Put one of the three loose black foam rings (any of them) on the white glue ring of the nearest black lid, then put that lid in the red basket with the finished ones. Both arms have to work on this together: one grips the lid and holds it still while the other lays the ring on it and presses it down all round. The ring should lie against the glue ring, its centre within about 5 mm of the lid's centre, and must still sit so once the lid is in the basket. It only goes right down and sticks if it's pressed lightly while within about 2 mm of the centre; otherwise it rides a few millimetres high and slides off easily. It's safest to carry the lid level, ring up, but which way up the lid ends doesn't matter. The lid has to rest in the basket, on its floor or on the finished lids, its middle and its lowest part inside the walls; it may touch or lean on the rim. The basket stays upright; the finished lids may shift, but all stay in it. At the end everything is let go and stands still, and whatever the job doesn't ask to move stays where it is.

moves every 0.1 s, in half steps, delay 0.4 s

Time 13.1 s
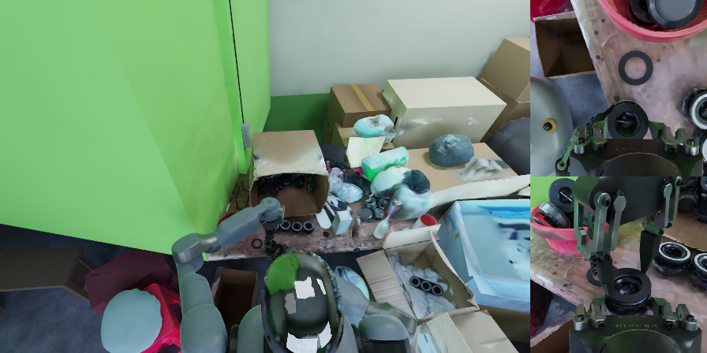C546 R498800402452555568583504556060e606753302 L501791407500600497528502596058e424712351

hold
hold
hold
L500500500500500500514
L500500500500500500507
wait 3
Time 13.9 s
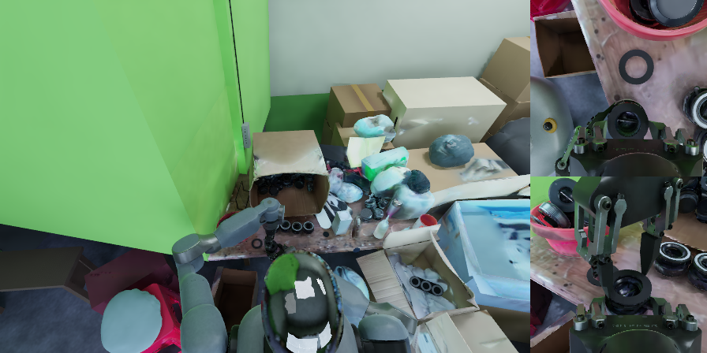C546 R498800402452555568583504556060e606753302 L501792406500600497528502596059e424712351

hold
L500488500
L500478500
L498482502500500500477
L496492502500498500477
L496500500500498500483
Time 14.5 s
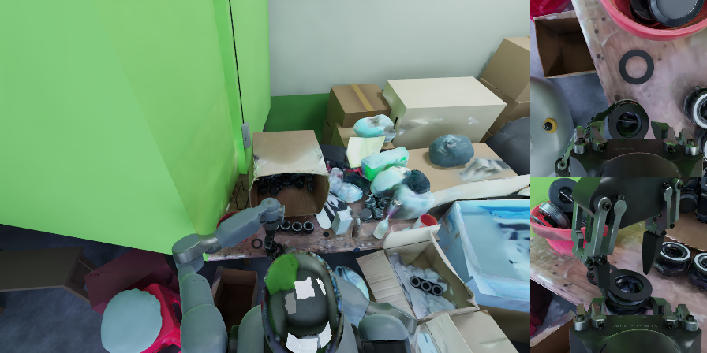C546 R498800402452555568583504556060e606753302 L501792406500600497528503596065e424712351

L496500500500500500495
L496500500
hold
hold
L498506500
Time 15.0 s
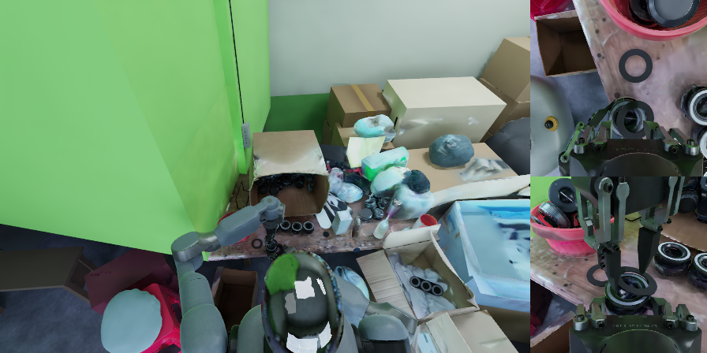C546 R498800402452555568583504556060e606753302 L502789406501600497528503596043e424710352

L498512500
L500514500
L500514498
L500508498e503516496
L502504498e503514496
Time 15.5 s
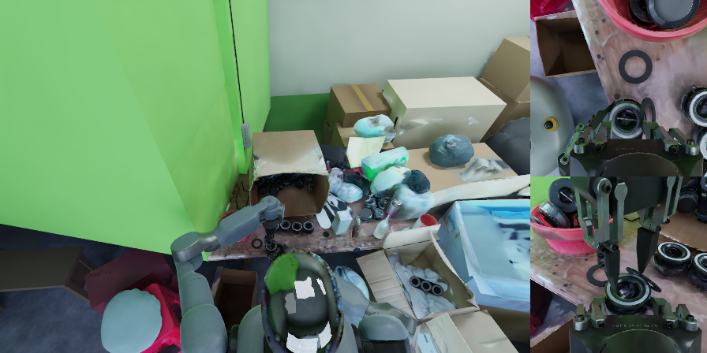C546 R498800402452555568583504556060e606753302 L501790406501600497528502596042e424710352

L506492497
L506482499
L502484500500534500500
L500494500500568500500
L498500498500588500500
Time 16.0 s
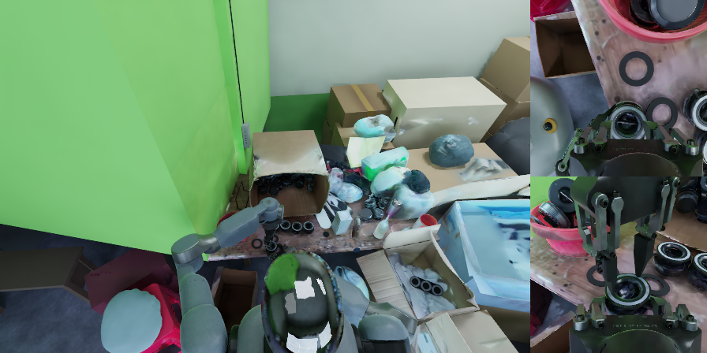C546 R498800402452555568583504556060e606753302 L501791406501600497528503596042e424712351

L500498502502598500500
L500498502502602500500e498502498
L500500500500602500500e500500500
L502502498500590500500
L498500500500580500500
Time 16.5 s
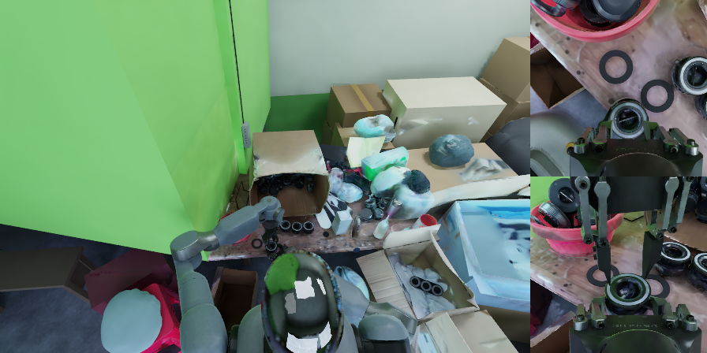C546 R498800402452555568583504556060e606753302 L502789404500600497572502569042e423708352

L498504502500544500500
L498512502500510502500e499466510
L500514500e499458512
L496506502
hold
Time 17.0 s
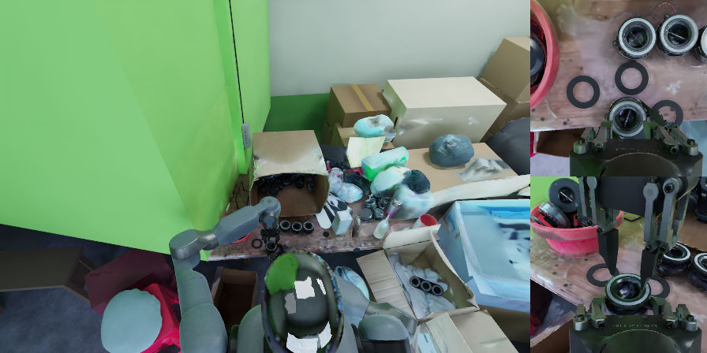C546 R498800402452555568583504556060e606753302 L500789400498600498600502495042e423706353

hold
L502476502
L502452502
L502462504e495456507
L500486502e497468504
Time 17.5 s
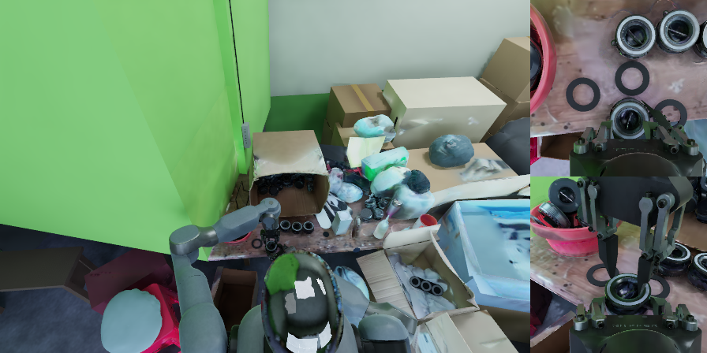C546 R498800402452555568583504556060e606753302 L499792400497600498600503493042e423700354

L496500500
hold
hold
hold
R527500507 L505502522500492498528
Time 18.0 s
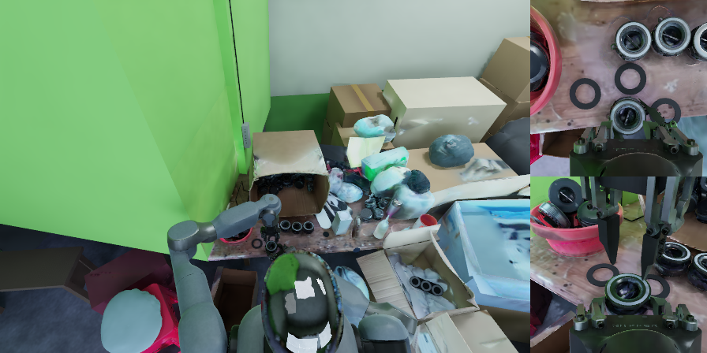C546 R498800402452555568583504556060e606753302 L500786400497600499600503493042e423695355

R554500513 L507504543500482498528
R567502518 L508508551500478500521
R552500514 L507512543500482500507
R539500509498502500490e531474508 L506512533500484500500
R523500507e524478513 L502506520500490500500
R517500506 L504510514500494500500
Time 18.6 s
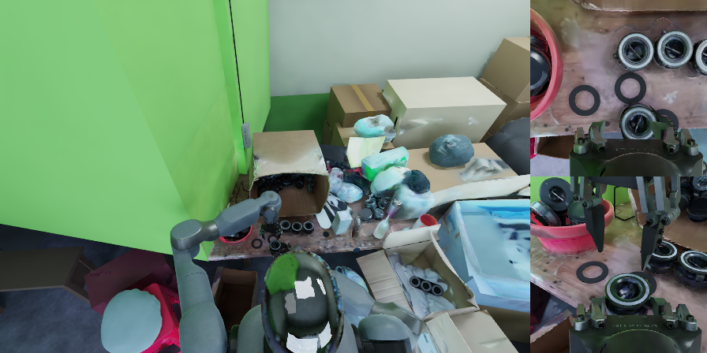C546 R505800404452555568583504556060e610751301 L501786406498600499600502501066e425695356

R518504502 L505516511
R523504503 L505516511500494500500
R519502504 L503514510
R517502504e515484508 L501512508500496500500
R517502504e517482510 L503514506
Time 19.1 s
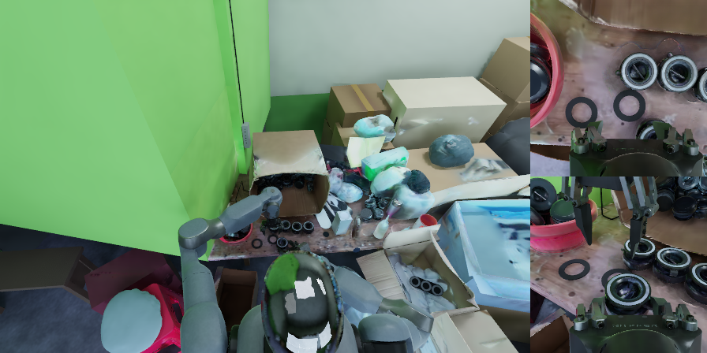C546 R513800406452555568583504555060e616746302 L502788413498600499599502511070e431697358

R519504504 L503514508498496500500
R514506502 L503512506
R508506501 L500508502e504518498
R504504500 L500506500e500516496
R502504500 L504504498
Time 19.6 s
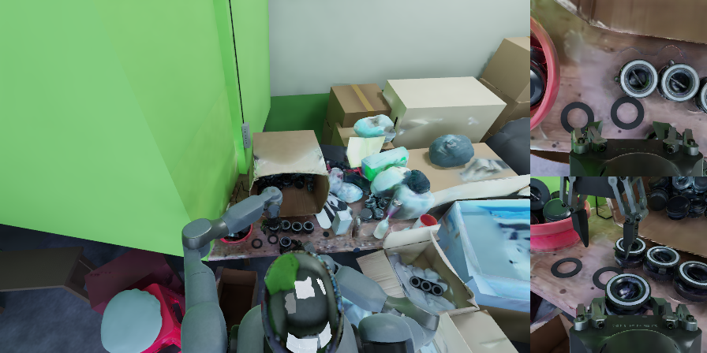C546 R517800407452555568583504555060e620743303 L503791416498600499599502514070e433699359

R502504500
R502504498
hold
hold
hold
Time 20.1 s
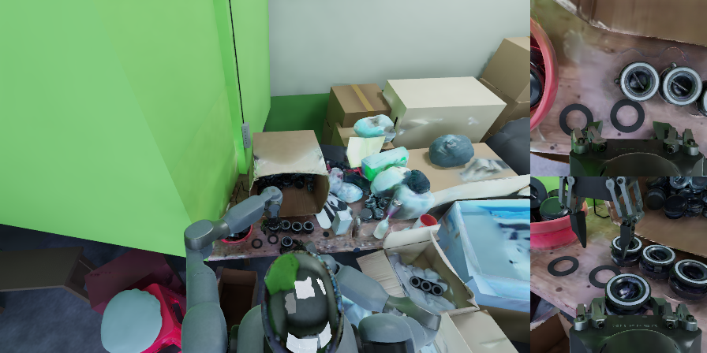C546 R518800408452555568583504555060e620742303 L503792417498600498599502516070e435701359

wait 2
L500520500
L500538500
L500534496
L498528498
L500524502
L500526498
L500522498e501522494
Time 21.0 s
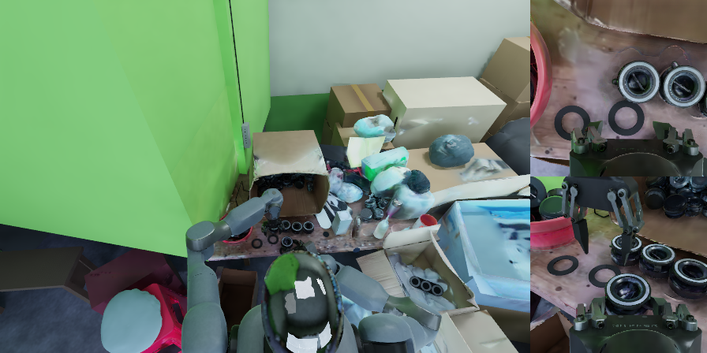C546 R518800408452556568583504555060e621742303 L503796416498600498599502515070e436703358

L500518498e501520494
L502516498
L500514502
L500514500
L500512500
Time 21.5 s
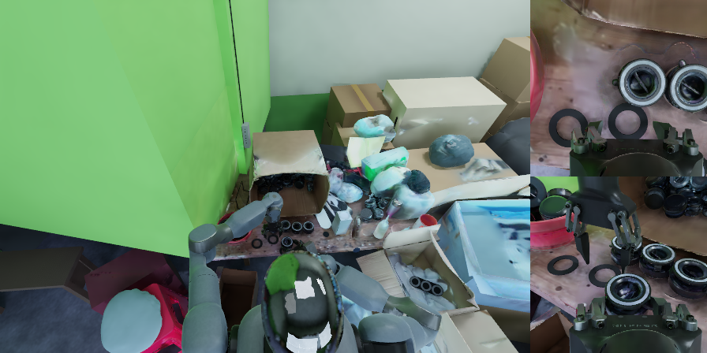C546 R518800408452556568583504555060e621742303 L503802416498600498599503515070e437706358

L500506498
L498504498
L498504498
L498504498
L498504498
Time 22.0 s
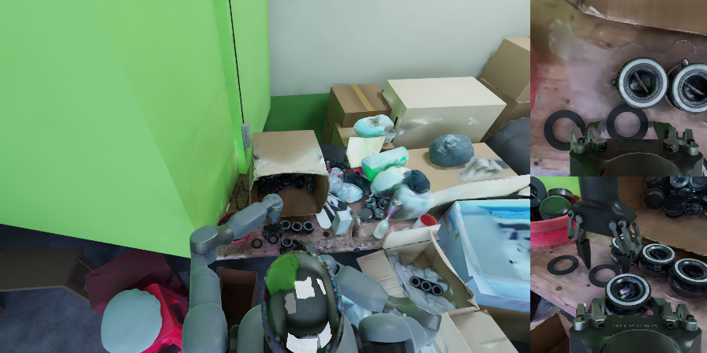C546 R518800408452556568583504555060e621742303 L504805417498600498599502515071e438708357

L498504498
L498504498
L498504498
L498504498
L498504498
L498504498
L498504498
L498504498
L498502498
L498498498
L498498498500498500481
L498500498500498500481
L502500500500500500486
L504500498500500498495
L504500498
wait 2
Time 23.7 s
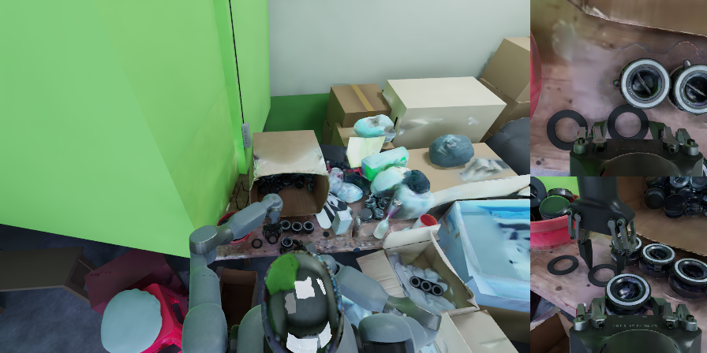C546 R518800408452556568583504555060e621742303 L503804417497600498599503516058e437708357

L501494494500500500506
L501488490
L497460492500484500500
L496434497500468500500
L502430504502464500500
L508444501502464500500e494506497
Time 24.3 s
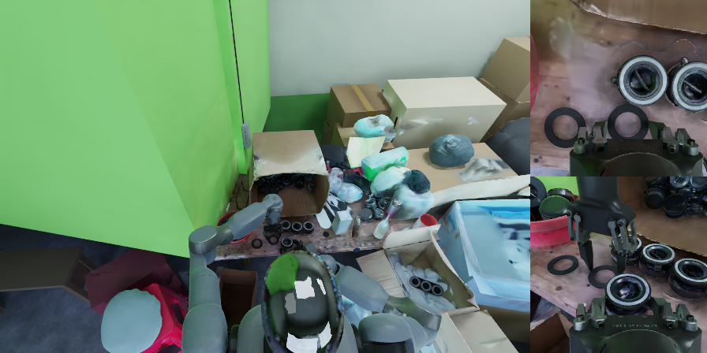C546 R518800408452556568583504555060e621742303 L504804416498600498599502516057e437708357

L510460497502464502500e499518494
L515470492502462500500
L519478492500464500500
L523478493500464500500
L527484491500464500500
